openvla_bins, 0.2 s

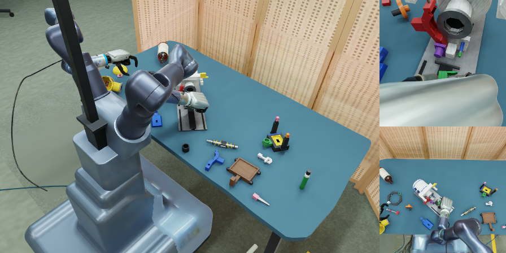R 14 -96 1453, -29 12 95, 93 -22 31, 14, tips -9 95 113, -27 108 145, -30 77 98, -43 78 81, -58 81 72. L -295 -287 1551, 56 63 53, 57 -76 31, 56, tips -2 84 128, 14 128 150, 17 78 90, 32 83 76, 51 85 69. Camera 994, 1 -72 -69

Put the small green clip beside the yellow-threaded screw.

134 132 123 106 129 112 0 128 128 128 128 128 128 128 128 128 128 128 128 128 128 128 128 128 128 128 128 128 161 128 128 128 128 128 128 128 128 128 128 128 128 128 128 128
